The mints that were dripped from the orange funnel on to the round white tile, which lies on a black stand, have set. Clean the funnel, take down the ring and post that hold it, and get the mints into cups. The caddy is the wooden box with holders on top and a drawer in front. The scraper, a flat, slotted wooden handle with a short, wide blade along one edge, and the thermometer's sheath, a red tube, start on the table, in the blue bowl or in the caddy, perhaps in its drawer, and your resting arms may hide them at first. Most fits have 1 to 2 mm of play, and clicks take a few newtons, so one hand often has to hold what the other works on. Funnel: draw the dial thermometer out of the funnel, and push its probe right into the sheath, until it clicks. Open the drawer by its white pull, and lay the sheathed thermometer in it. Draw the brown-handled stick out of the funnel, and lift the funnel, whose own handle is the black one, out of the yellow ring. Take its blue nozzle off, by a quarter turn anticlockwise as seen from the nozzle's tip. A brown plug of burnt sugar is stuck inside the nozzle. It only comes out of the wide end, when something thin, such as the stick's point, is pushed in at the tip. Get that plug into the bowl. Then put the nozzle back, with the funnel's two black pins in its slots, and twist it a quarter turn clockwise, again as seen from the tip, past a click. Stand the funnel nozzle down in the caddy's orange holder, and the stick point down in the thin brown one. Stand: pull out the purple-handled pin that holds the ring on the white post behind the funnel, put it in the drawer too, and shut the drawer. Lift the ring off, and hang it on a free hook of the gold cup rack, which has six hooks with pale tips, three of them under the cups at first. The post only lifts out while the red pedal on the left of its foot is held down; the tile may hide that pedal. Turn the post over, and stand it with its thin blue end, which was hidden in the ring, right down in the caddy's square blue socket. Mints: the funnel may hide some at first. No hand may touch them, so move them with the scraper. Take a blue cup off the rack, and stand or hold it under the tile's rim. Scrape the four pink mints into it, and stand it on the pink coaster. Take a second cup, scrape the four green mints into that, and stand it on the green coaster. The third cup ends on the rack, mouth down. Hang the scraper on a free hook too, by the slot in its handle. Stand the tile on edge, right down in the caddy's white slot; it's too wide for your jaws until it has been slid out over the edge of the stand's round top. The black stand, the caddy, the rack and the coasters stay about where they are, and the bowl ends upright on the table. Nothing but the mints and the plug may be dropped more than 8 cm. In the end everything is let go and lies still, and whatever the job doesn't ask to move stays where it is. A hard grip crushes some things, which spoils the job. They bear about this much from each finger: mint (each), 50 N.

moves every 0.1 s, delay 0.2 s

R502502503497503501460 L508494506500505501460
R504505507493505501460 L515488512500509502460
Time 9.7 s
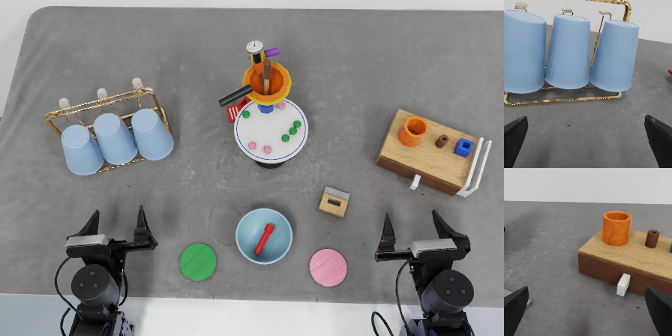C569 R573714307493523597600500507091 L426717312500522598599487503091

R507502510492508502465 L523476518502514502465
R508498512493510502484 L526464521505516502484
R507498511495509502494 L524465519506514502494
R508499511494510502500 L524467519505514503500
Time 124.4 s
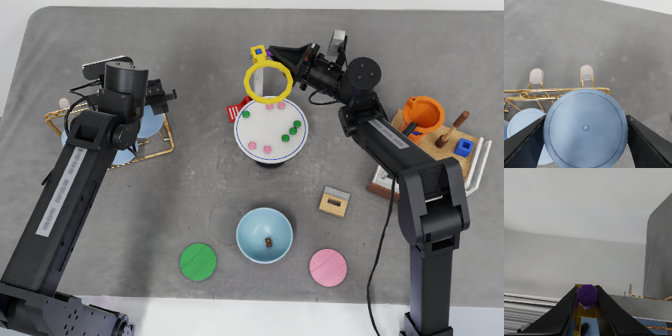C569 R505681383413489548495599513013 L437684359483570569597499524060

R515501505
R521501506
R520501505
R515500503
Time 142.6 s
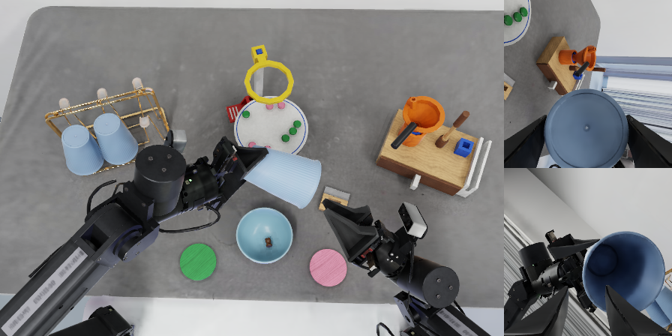C569 R525665296424457549506570571029 L500663314577539550536408516060

hold
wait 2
R493496503
R488493507501500499500
R491493506
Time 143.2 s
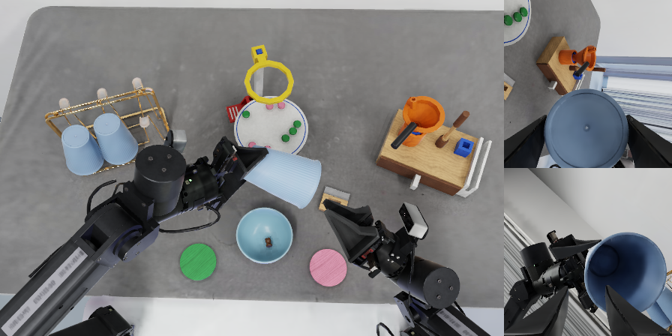C569 R525665296424456549506569572029 L500663314577539550536408516060

R493493506
R491493506
R491493506
R493494506
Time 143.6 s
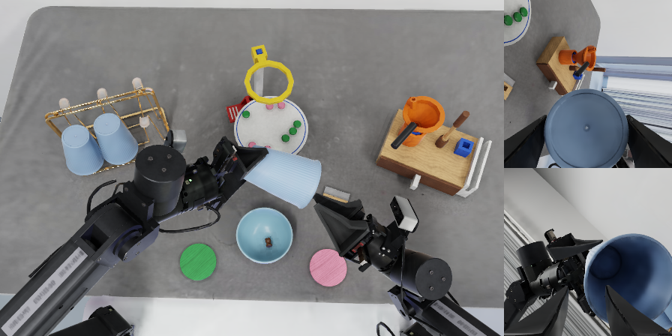C569 R521663298423457548506569572029 L500663314577539550536408516060

R496495504
R496495504
R495495504
R494496505
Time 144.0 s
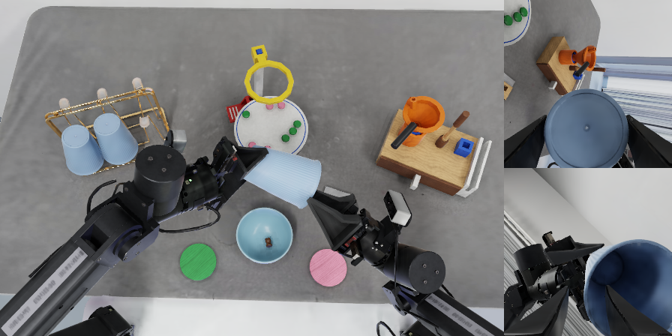C569 R518661300423457548507568573029 L500663314577539550536408516060

R495496504
R497497502
R499498501
R499499501500500499471
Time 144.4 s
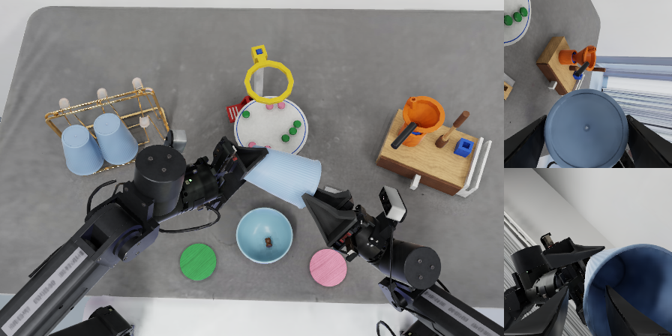C569 R516660301423457548507568573029 L500663314577539550536408516060

R499499501500500500471
R499500502500500500485
hold
hold
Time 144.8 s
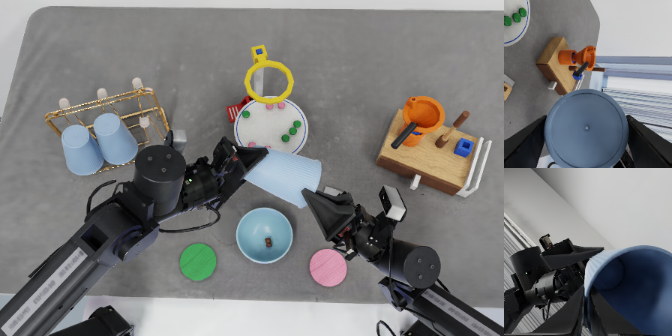C569 R516660301424457548507569573003 L499663314577539550537408515060

hold
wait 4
L500501500499500500523
L500501500499500500523
L500501500500501500518
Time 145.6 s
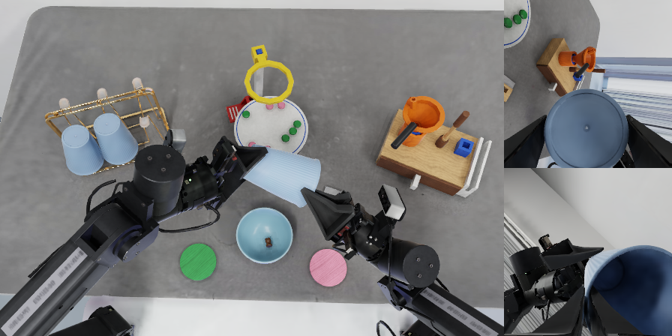C569 R516660301424457548507569572003 L499663315577539550537408515062

hold
hold
hold
hold
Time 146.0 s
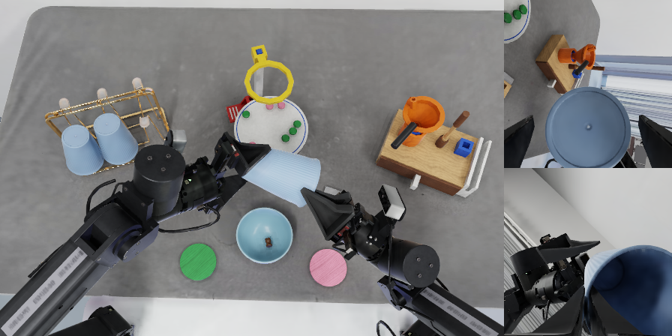C569 R516660301423457548507568573003 L500663314578539549536408516082

L493497496
L488494492
L486493490
L491496492
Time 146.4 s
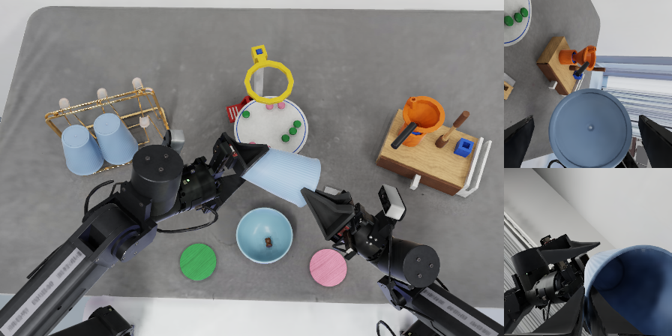C569 R516660301424457548507568573003 L498663314577539550536408515082

L492496493
L493496494
L493495494
L493495495
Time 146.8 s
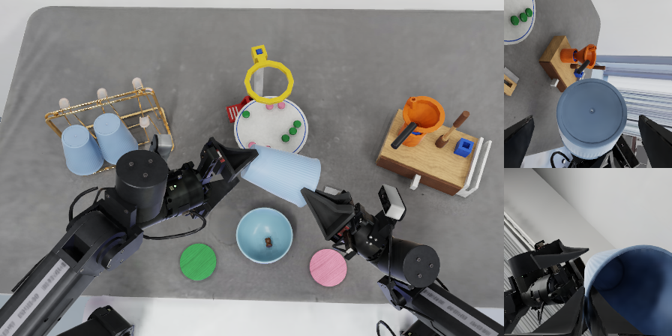C569 R516660301424457548507568573003 L494661311577539550536408516082

L493494495
L493494495
L495495495
L497497497
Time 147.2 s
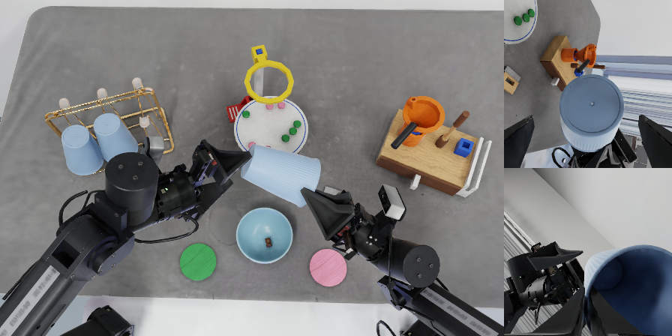C569 R516660301424457548507568573003 L492660310577539550536408516082

L499498498
L499498498
L499498499
L499498499
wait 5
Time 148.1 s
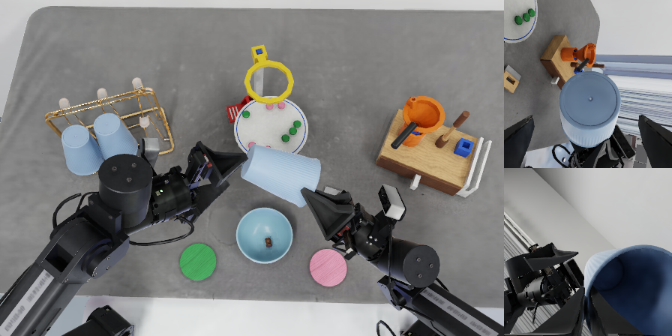C569 R516660301423457548507568573003 L491659309578539550536408515082

hold
R497504501499500495498 L493500491499499504460
R494508502499499491498 L486500482498499507460
R490514505499498484498 L480501475498498510468
R487518506499498480498 L477504474497497512487
R486521506499498478498 L479506478497497511500
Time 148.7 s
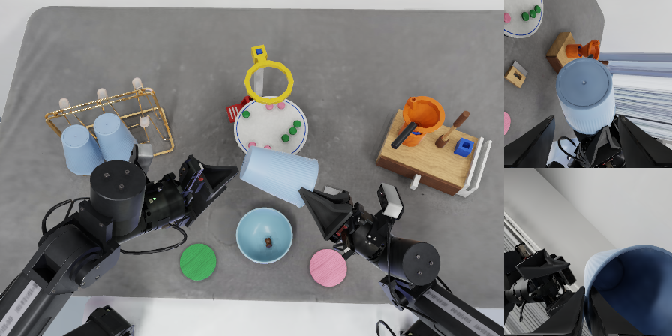C569 R515661302420463548511569572003 L488658304576543549541410516045

R486523507498498477498 L483506483497498509500
R486523507498498477498 L481505480497498510500
R486523506499498477498 L477504475497497511500
R486523506499498477498 L476504476497497511500
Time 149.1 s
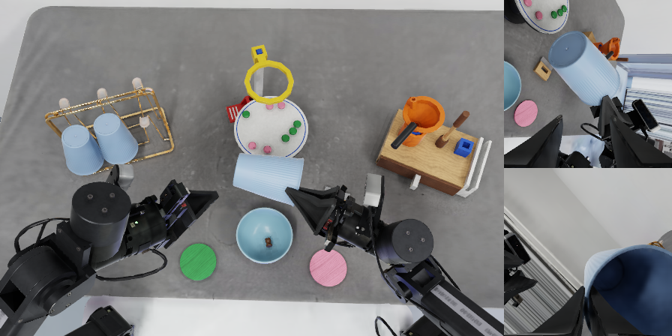C569 R510668305412486546527566571003 L481658295569553549551416519036

R487523505499497477498 L479506480497497510500
R488522506499497477498 L487506490497497507500
R488522506499498477498 L493504497498497503500
R489521506499498478498 L498503501
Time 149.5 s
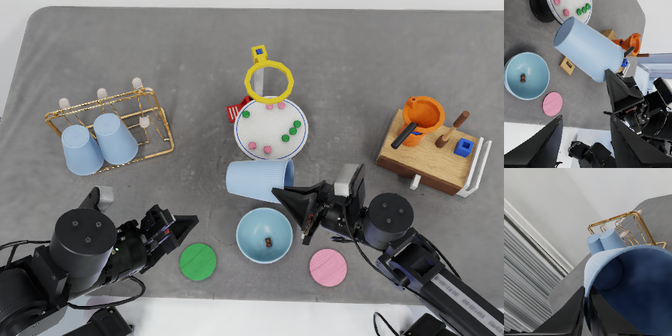C569 R504676307410513542542558570003 L473658287562562548560423521036

R490521506499498479498 L499503502
R493517505500499483498 L499503502
R495513504500499486498 L499502502
R494511504500499486498 L500502501
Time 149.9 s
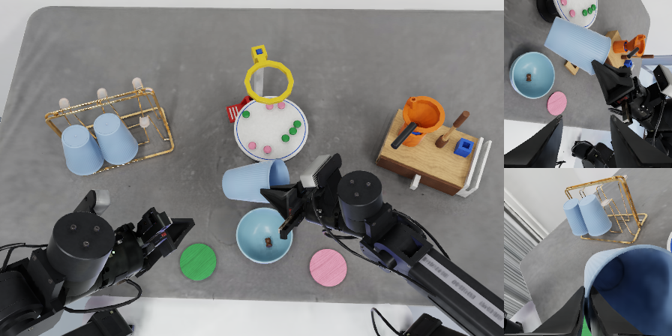C569 R499683309416537539553548570003 L472658286561563548561424522036

R492512505500499485498
R491517506500498482498
R491519506499498479498
R491520506499498478498
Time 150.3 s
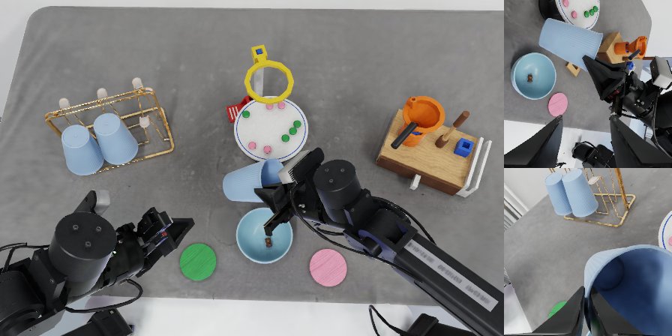C569 R496688311423553537560538570003 L472659286560563549561424523036

R491521506499498478498
R492521506499498477498
R492521506499498477498
R493520506499498477498
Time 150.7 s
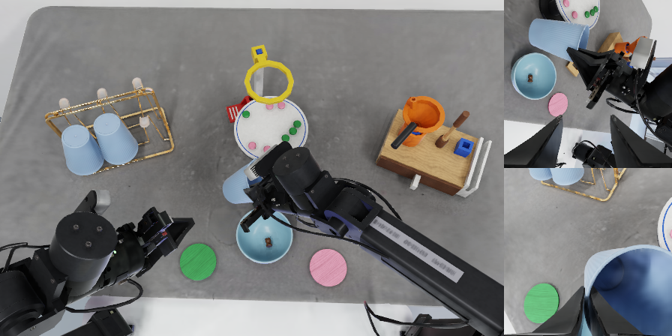C569 R491695313439572533566523572003 L472659286560563549561424523036

R493521506499498477498
R494521506499498477498
R495521506498498477498
R496522505498498479498
